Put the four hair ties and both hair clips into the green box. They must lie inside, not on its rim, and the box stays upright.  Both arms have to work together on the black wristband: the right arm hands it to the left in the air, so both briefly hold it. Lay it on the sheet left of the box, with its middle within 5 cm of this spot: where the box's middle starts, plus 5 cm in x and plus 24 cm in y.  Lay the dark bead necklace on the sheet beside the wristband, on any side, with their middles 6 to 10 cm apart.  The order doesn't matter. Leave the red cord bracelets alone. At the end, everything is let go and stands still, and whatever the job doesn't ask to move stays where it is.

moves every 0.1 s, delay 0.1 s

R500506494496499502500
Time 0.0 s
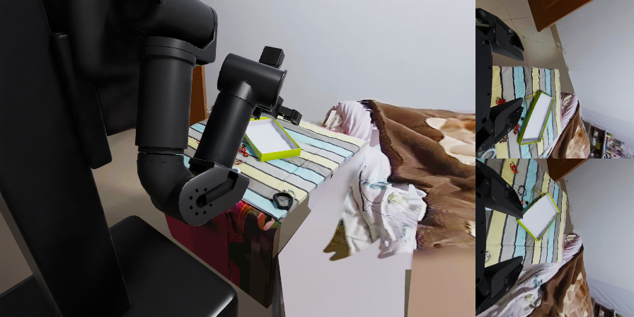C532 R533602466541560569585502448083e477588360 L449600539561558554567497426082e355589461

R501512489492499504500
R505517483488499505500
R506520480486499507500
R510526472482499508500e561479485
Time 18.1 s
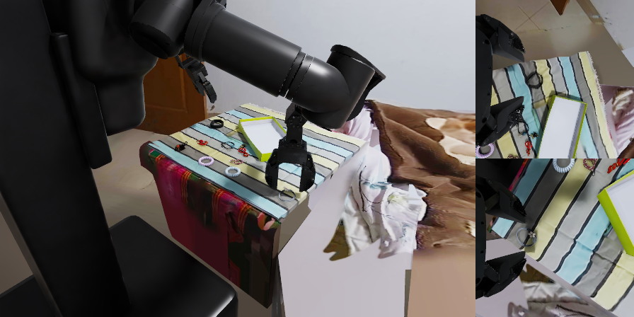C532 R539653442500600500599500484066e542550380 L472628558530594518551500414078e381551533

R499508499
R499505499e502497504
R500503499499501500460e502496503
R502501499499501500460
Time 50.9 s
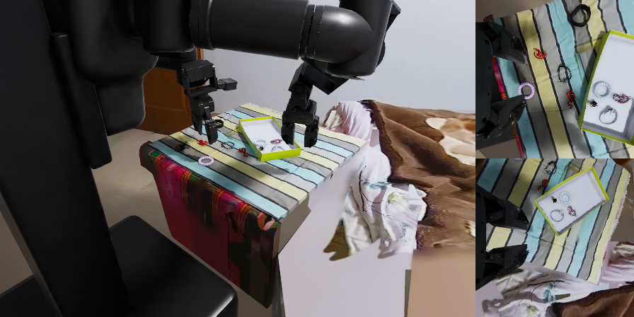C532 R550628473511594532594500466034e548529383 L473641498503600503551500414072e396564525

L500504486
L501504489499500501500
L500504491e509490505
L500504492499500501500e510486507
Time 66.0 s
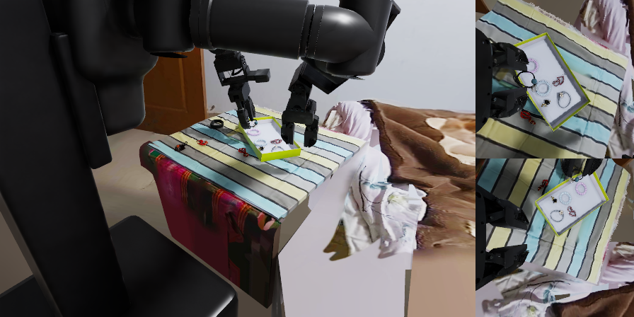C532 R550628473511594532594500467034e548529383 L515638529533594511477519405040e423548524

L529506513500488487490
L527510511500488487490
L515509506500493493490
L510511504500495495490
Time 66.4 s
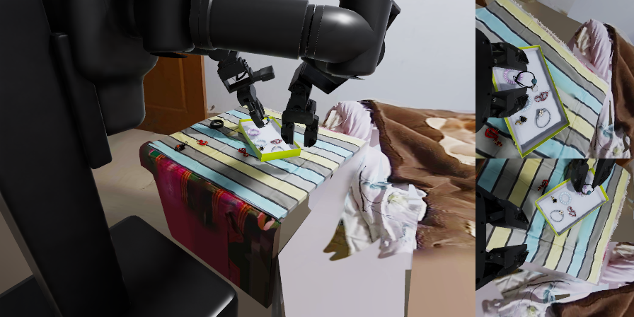C532 R550628473511594532594500467034e548529383 L526640535546587519496523403040e423555521

L513511506501494494490
L510514505500494495490
L508511503500496496490
L506509503500498498490
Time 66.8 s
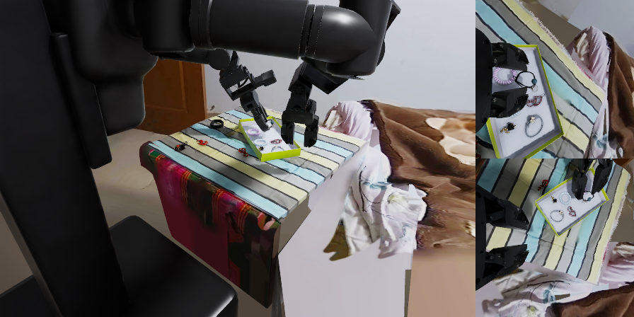C532 R550628473511594532594500467034e548529383 L530644537551583523505523403040e423559518

L504509502
L504507501
L503507501500499499490
L503507501
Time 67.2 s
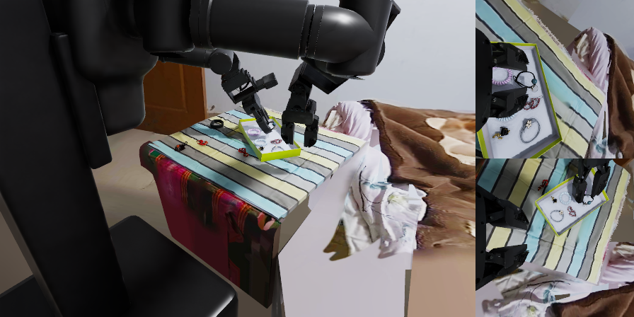C532 R550628473511594532594500467034e548529383 L532647538552582523507523403040e425560516

L501506500
L501505499500500500515
L500505499500500500515
L499505499500500501513
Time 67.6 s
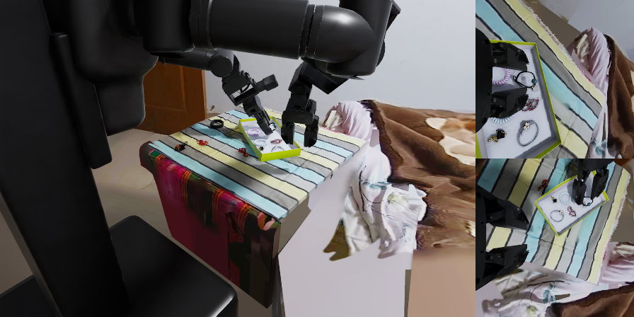C532 R550628473511594532594500467034e548529383 L533648539553582524508523403043e426560515

L500502499500501501507
hold
hold
hold
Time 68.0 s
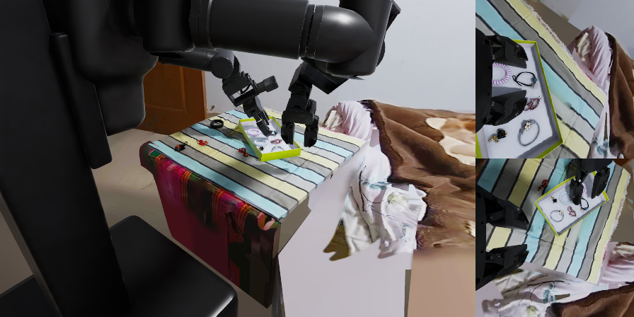C532 R550628473511594532594500467034e548529383 L533649538552582523507523403053e426560515

hold
L494493498
L489485497
L482480495499498500510
L476478492498497501510
L471483489497497503508
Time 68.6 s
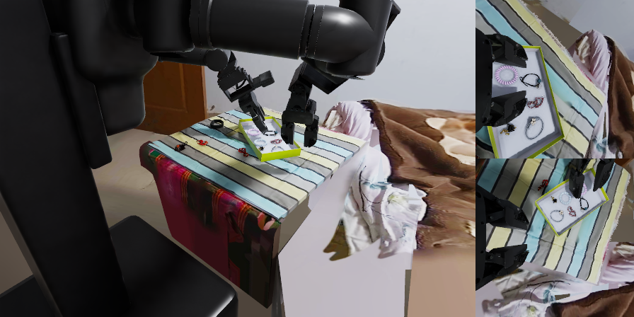C532 R550628473511594532594500467034e548529383 L527643537551583524508523403058e420560519

L470488489496496505500
L469494488495495505500
L469497489495495505500
L467501489495495505500
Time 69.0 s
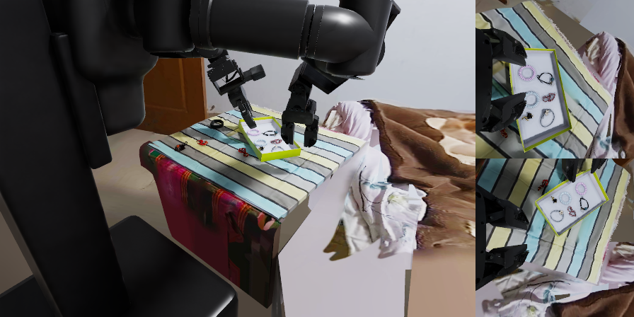C532 R550628473511594532594500467034e548529383 L515639533544587523513519403063e413561522

L468501489495495505500
L467502488495495505500
L467501488495496505500
L467502488495496505500
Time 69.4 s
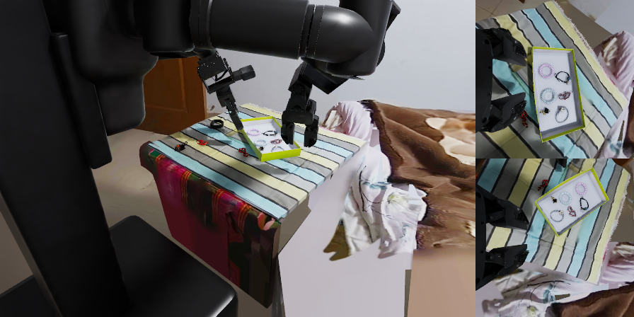C532 R550628473511594532594500467034e548529383 L501639528535592520518514403063e406565522

L467501489496495505500
L466502489496495506500
L467502489495495506500e482499505
L467501489495495505500e480497507
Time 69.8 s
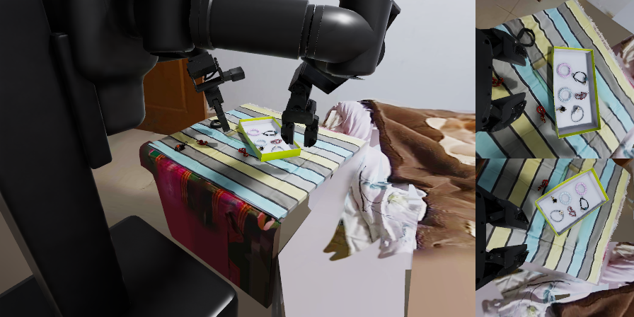C532 R550628473511594532594500467034e548529383 L488640524526595516524510403063e399568522

L466501491496495505500
L466502489496495506500
L466502488495495506500
L467502488495496505500
